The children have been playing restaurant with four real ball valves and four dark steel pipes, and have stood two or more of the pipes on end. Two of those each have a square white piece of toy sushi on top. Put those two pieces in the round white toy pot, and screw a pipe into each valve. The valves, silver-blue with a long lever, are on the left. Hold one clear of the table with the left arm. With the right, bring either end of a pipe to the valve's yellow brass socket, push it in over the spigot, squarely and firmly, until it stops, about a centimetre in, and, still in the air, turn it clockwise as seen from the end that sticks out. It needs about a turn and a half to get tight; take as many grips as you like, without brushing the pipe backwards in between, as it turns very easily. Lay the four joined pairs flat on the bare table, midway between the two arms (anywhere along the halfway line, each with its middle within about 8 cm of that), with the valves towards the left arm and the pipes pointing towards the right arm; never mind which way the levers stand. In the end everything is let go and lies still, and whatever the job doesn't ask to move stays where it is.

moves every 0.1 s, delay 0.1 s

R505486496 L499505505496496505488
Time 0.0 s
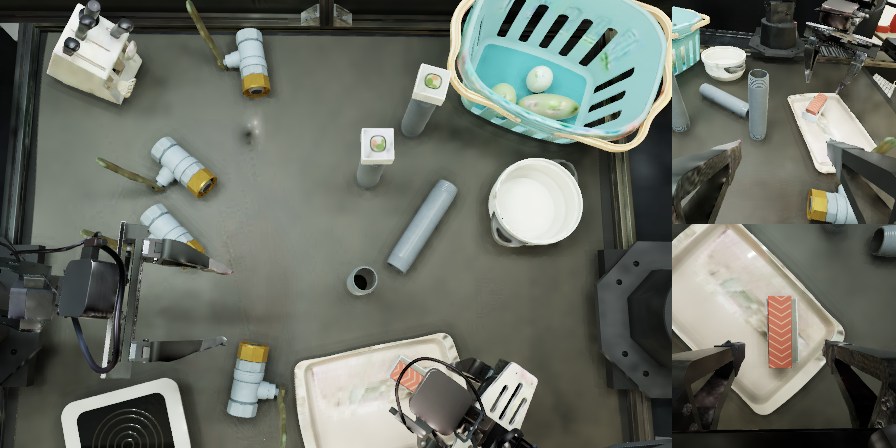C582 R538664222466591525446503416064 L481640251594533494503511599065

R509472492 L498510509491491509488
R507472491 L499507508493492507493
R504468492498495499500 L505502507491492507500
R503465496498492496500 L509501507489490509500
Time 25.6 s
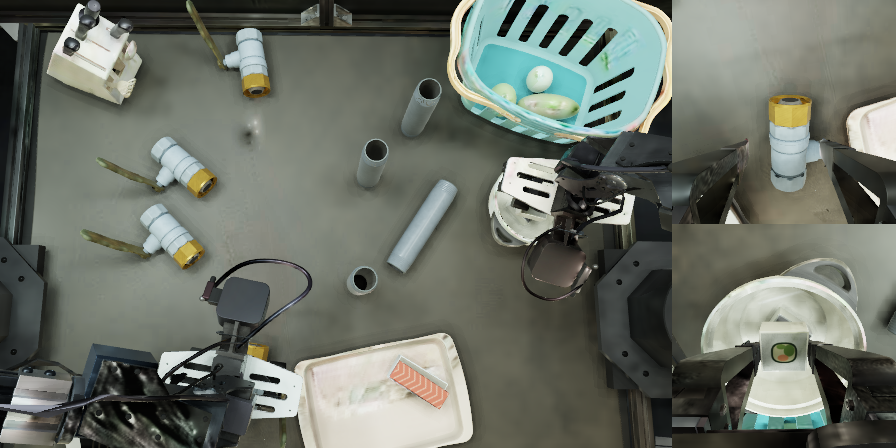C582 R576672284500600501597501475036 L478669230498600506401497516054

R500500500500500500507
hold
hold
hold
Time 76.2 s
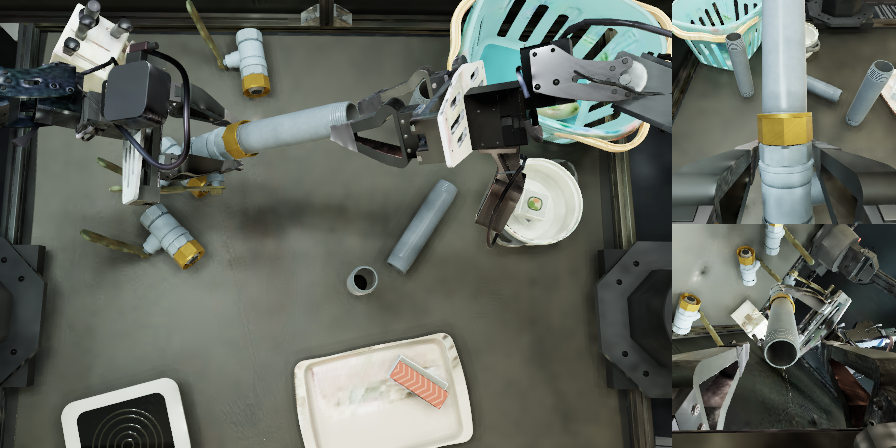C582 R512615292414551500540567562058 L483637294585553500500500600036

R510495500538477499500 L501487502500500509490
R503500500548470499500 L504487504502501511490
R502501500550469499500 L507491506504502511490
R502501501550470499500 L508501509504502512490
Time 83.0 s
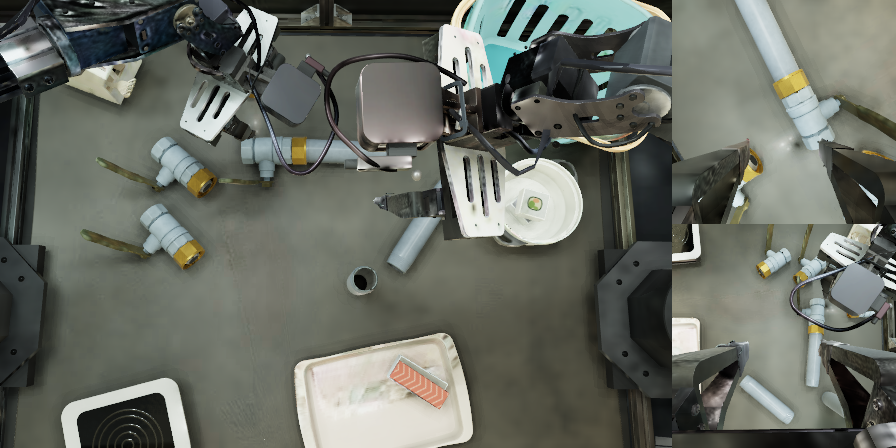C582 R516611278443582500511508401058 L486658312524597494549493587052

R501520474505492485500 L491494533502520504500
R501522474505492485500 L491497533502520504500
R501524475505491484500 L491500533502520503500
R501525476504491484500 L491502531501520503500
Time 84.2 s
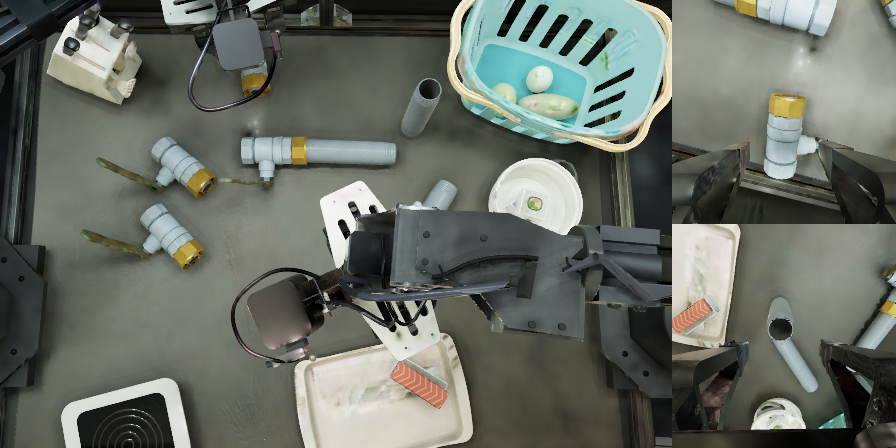C582 R516636256494600500545503411058 L480663333506599484596499527052

R501509500501498497500 L497511504500504500500
R501507500501498498500 L497510503500503501500
R501506500501498498500 L496510502499502501500
R501506500 L496510501499502501500
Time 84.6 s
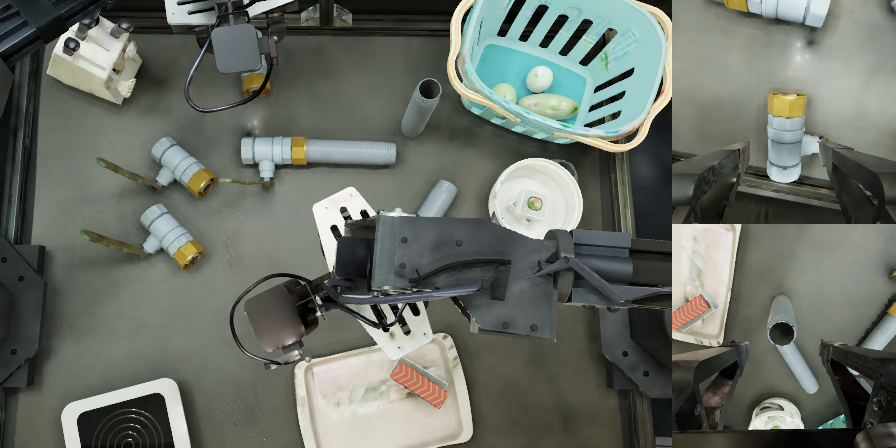C582 R516639256497600500547501412058 L480666333505599484598498521052

R501506500500499498500 L496509500499503501500
R501506500500499498500 L496510500499503501500
R502505500 L497508500
L497506500
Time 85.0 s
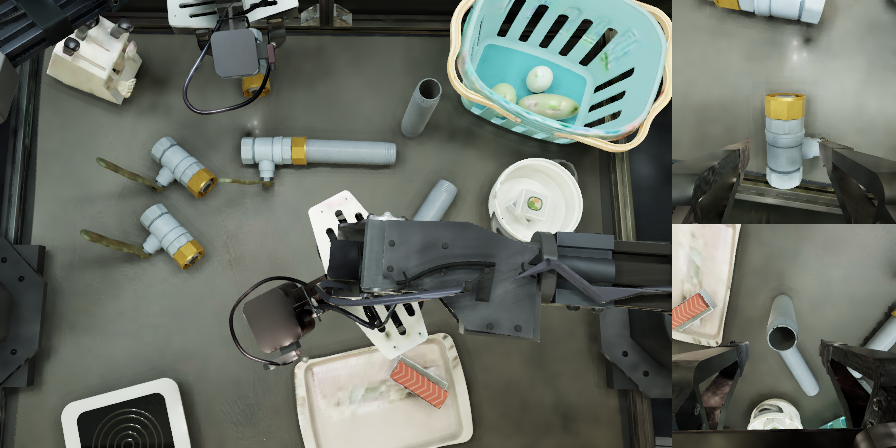C582 R516642256499600500548500412058 L480668333504599484598499517052

L496504501
R502499500 L496503501
R502499500 L497503501
L498502500
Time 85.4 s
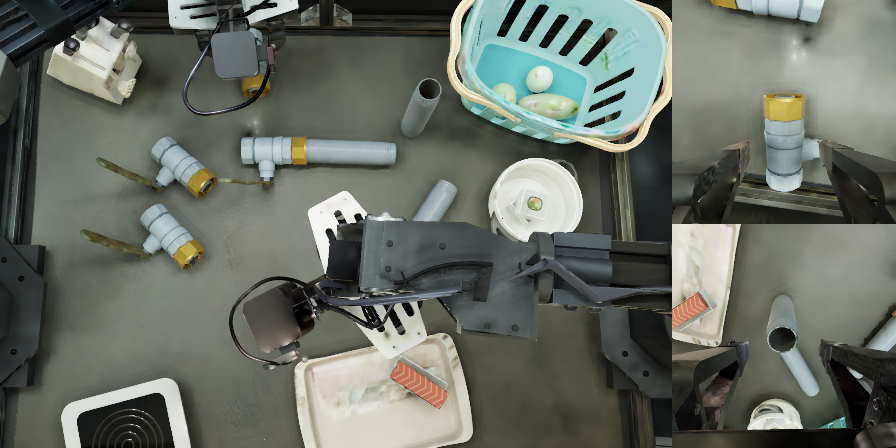C582 R516642256500600500548500412058 L480669333504599483599499517052

L498501501
R502500501 L498501501
L498500502
L498500501
hold
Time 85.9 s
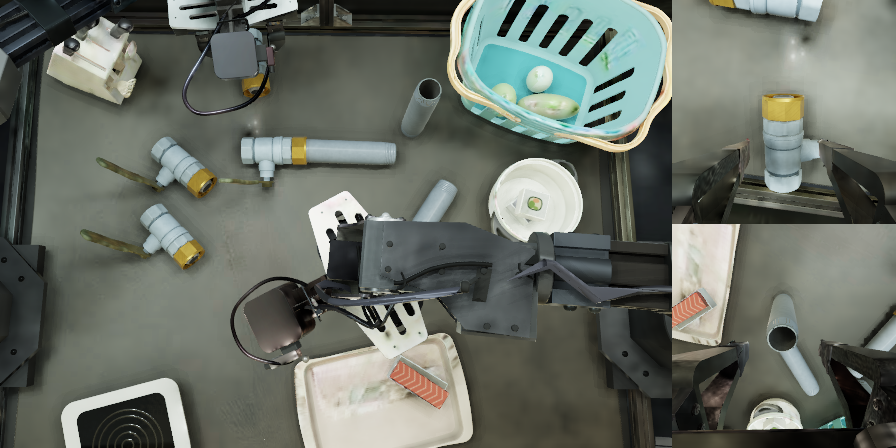C582 R516642256500600500548500413058 L480669333504599483599499517052

hold
R500498500
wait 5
R501505500500499500500 L501505499
R501511500500498501500 L503510499
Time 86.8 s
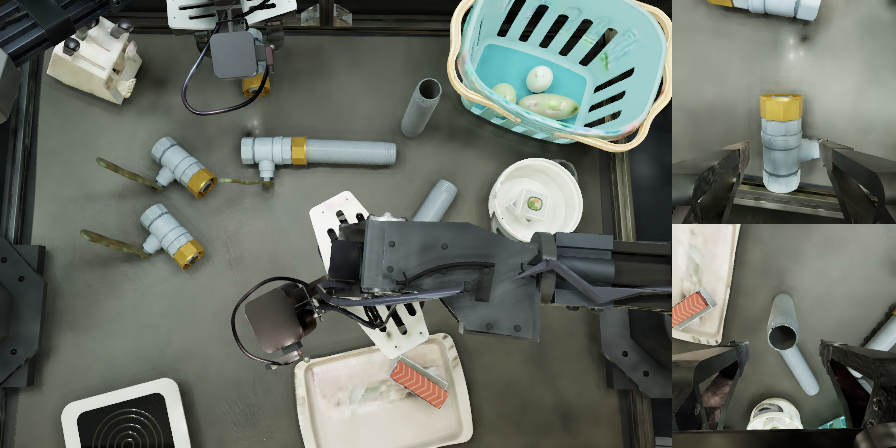C582 R516642256500600500549500413058 L479670333503598483599499517052

R501524500 L503516497
R501530500 L502518496
R500531500 L502517496
R501524501 L503511496
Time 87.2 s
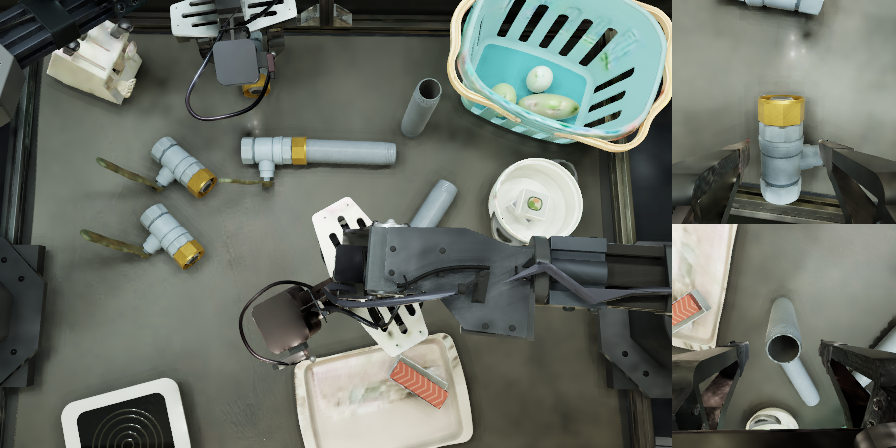C582 R516649256498600501550502413058 L479674333504599484598499518052

R501523500 L503509496
R502522501 L503509496
R501522501 L502509496
R502520501 L502508496
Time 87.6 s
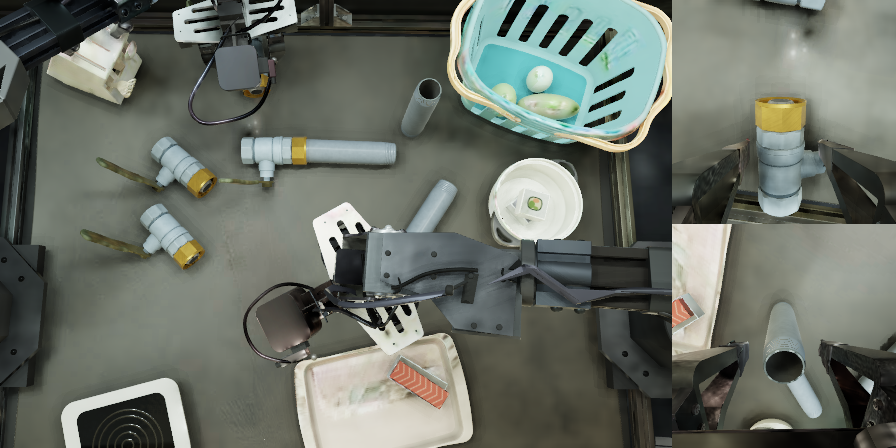C582 R516654256497600501550502414058 L479677333504599484598499518052

R502518501 L503507496
R502516501 L502507496
R502515501 L503507496
R502514501 L503506495
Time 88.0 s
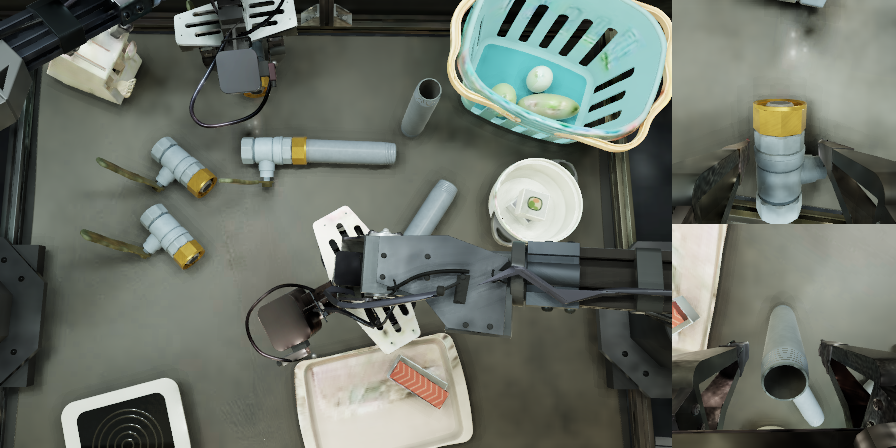C582 R516658256497600501550502414058 L479679333504599484598499518052

R502515501 L504505495
R502514501 L503505495
R502511502 L503504496
R502509501 L503504496
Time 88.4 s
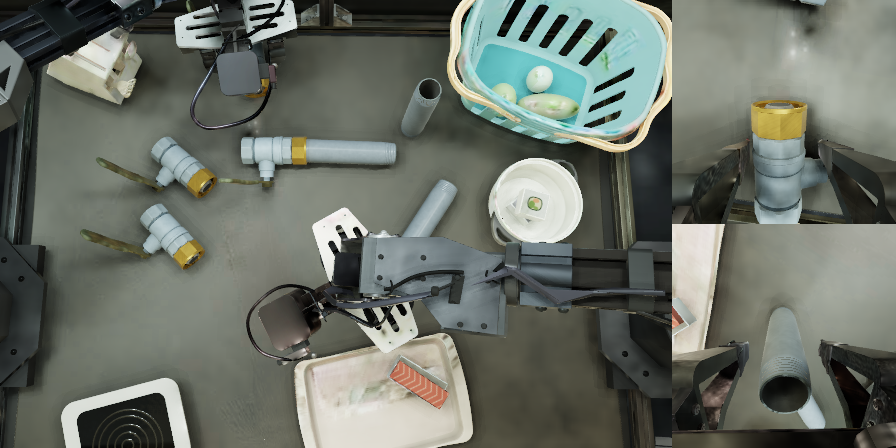C582 R516660256497600501550502414058 L479680333504599484598499518052

R502508502 L503502496
R502508502 L503502496
R502507501 L504502495
R502506502 L503502496
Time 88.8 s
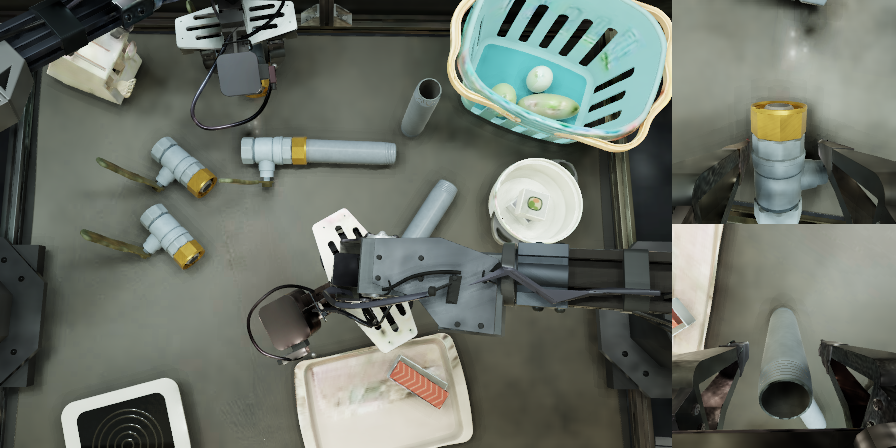C582 R516661256498600500550502414058 L479680332504599483598499518052

R501503502 L503501497
R501502502 L502501498
hold
hold
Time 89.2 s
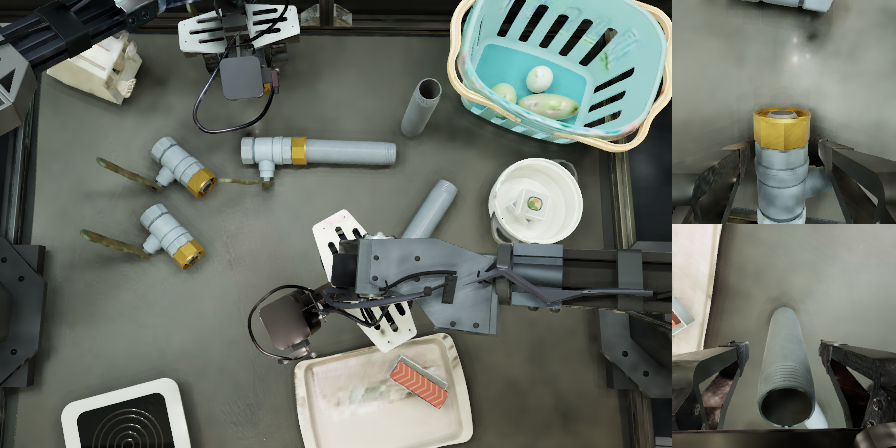C582 R517662255499600500550501414058 L480681331503598483598500517052

hold
R500500501500500500460 L500499501500500500460
R500500501501500500460 L500500500500500500460
R500500501500500500460 L500500500500500500462
R500500500500500500468 L500499501500500500465
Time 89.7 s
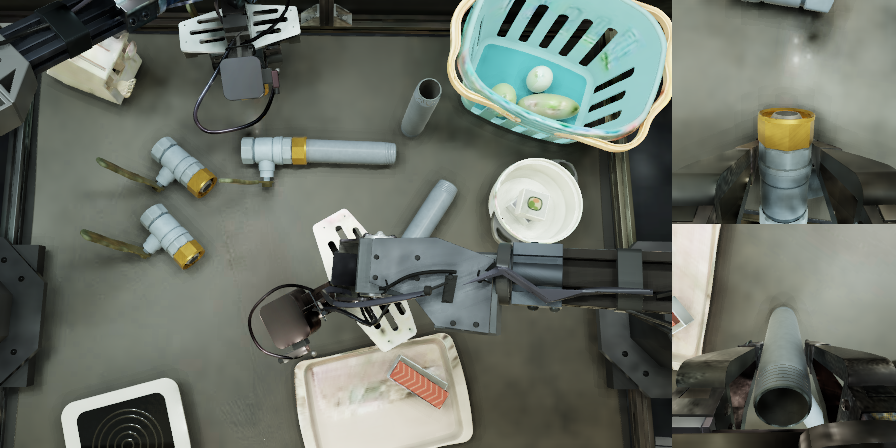C582 R517662256499600501550501414032 L480681331504598483598499517036

R500500500500500500468 L500499501500500500465
R500500500500500500468 L500499502500500500465
R499484501500498503490 L500481501500497499490
R499469501500495507490 L499463501500494498490
R499460505501492513490 L501455499501487495490
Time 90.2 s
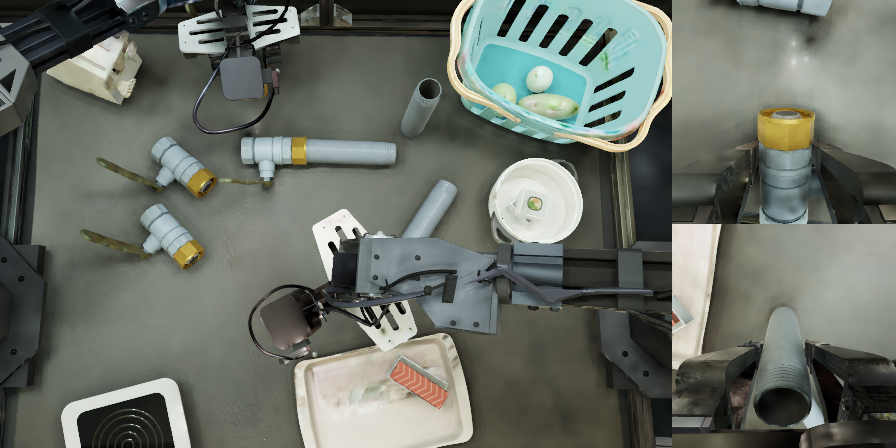C582 R517661256498600501552501415033 L479680330502598481598501518036

R498457509501490518490 L504448499504481492490
R499459515502489520490 L503449495504478491490
R500460518502489520490 L501453490502477491490
R501459521503490520490 L501453484501478491490
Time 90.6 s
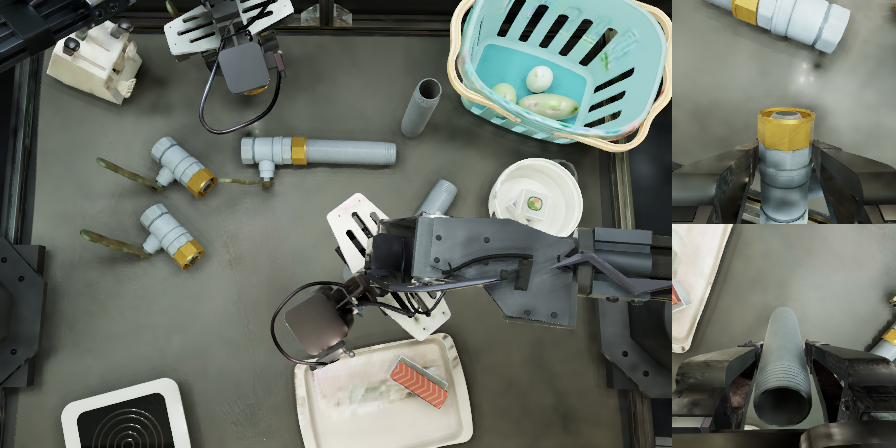C582 R518650259481598501562513423033 L480668328511598483592496539036

R501459524503490520490 L502453480501478491490
R501460527504490519490 L502453477500478491490
R500460528504490520490 L504455472499479490490
R500462529505491520490 L505456470498479490490
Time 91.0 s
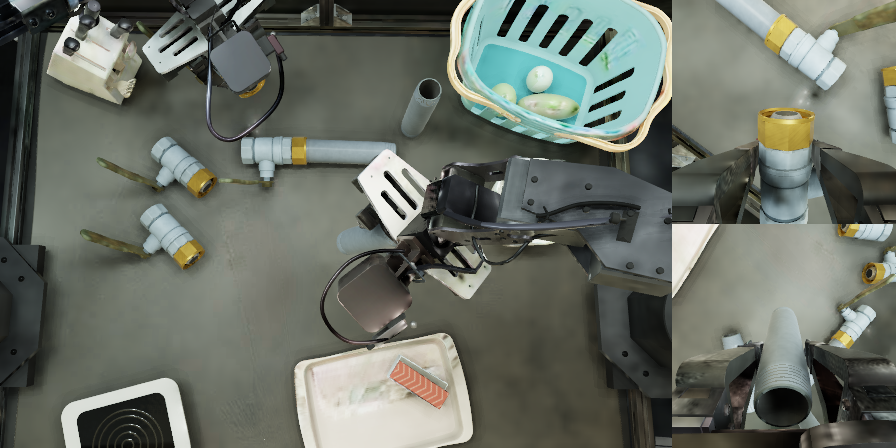C582 R519638269460592501569530434033 L480656322522597487577491564036

R499463530505492520490 L505459469498479490490
R498466529506492520490 L504461469498479490490
R496468529506492520490 L504464469497480489490
R494471527506493520490 L503469470496480489490
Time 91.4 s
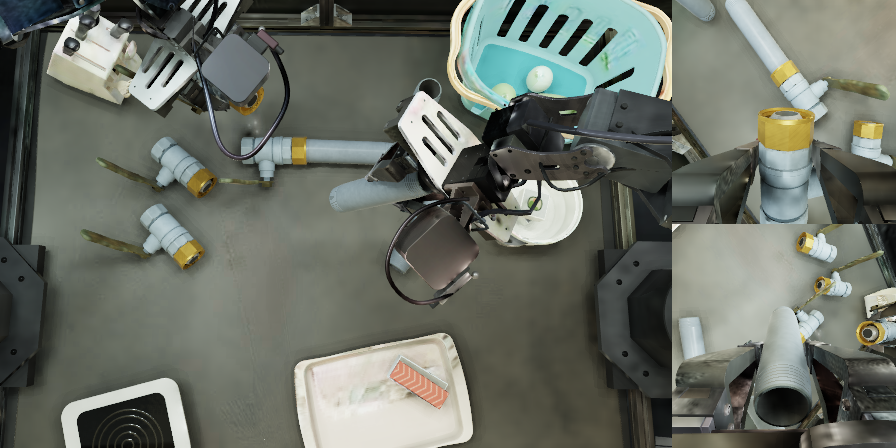C582 R520627279441581501568550447033 L481645311533594491556488582036

R493473526506494519490 L503473471495480490490
R490477523507494519490 L503477474494480489490
R488480520507494520490 L504481476494480489490
R485485516507495520490 L503488480493480489490
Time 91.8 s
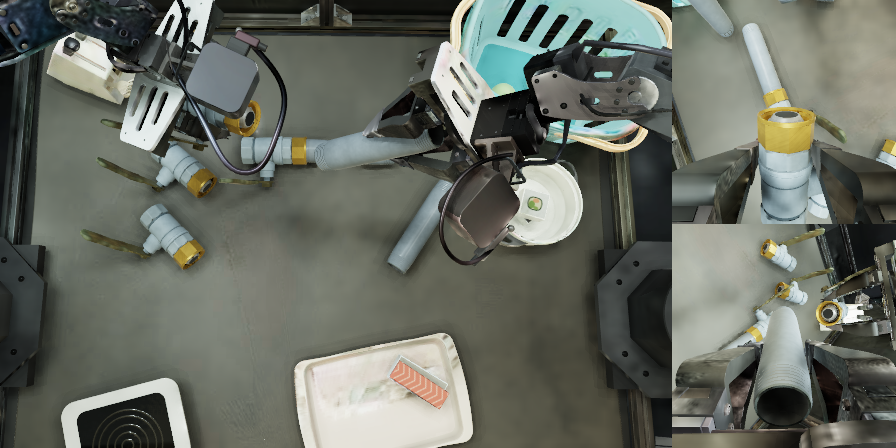C582 R518621289425566501561570462033 L481638302544590494532490594036

R483490513506496520490 L504493482493480489490
R481498508503499514490 L503498489494484491490
R482503504499501508490 L503498495496489493490
R484503501498501505490 L503499498497492494490
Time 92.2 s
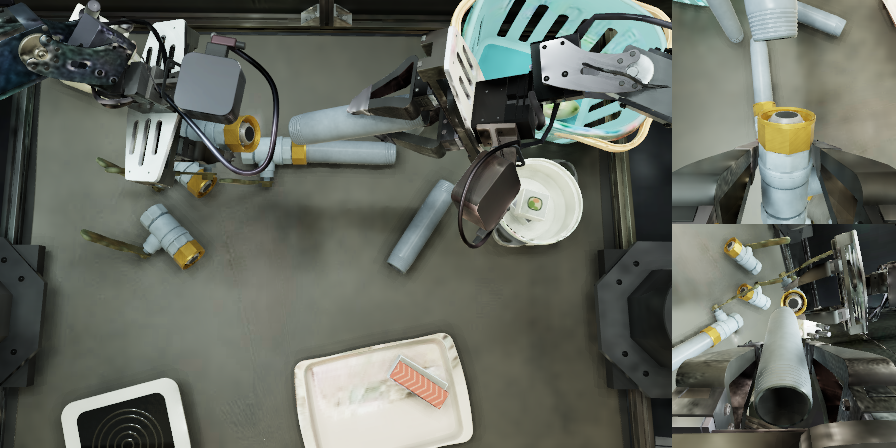C582 R513619293414551501549583474033 L481638296552585498513495599036

R486503497498500504490 L503498500498494495490
R487502496499499503490 L502498500498495496490
R489501495 L502497500499495496490
R489500495 L501497501499495496490
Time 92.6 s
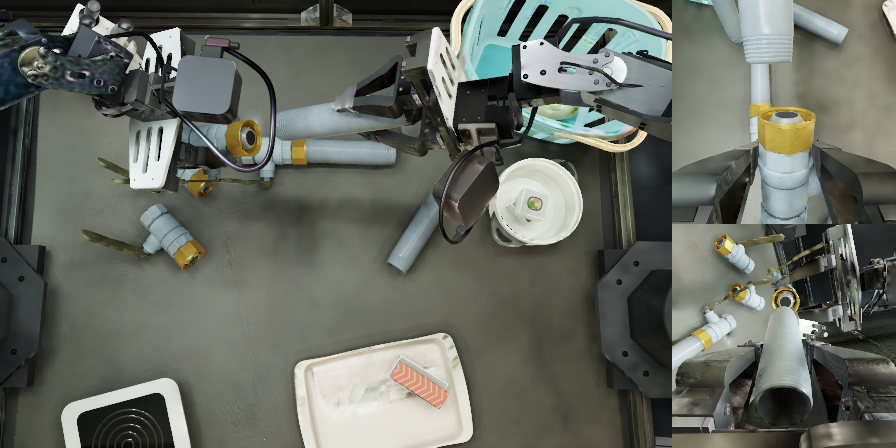C582 R510621294412548502546585474033 L481639295556583498506499600036

R488499495499499503490 L502496502499495496490
R488498496500499503490 L502496502499495497490
R489496497499500503490 L502496501499496497490
R492495497 L502495502500497497490
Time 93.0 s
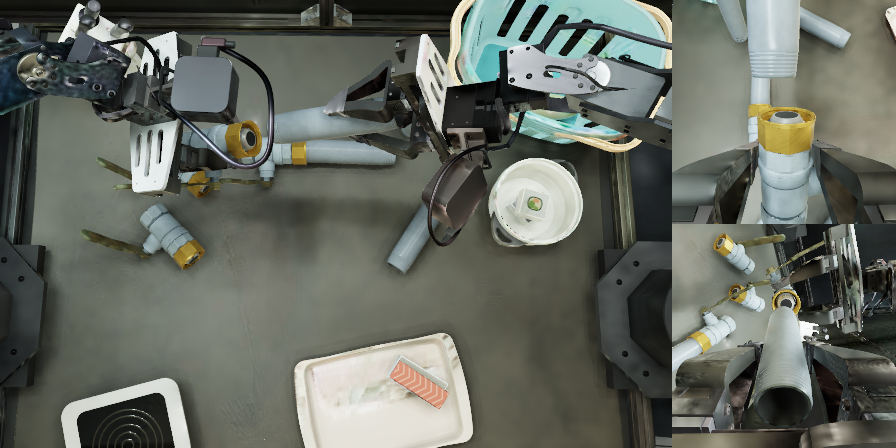C582 R508623294412547502545585474033 L481640295557582499502500600036

R493493496 L502494502501498497490
R494493496 L501494502
R494493496 L501494502
R494493496 L502494502
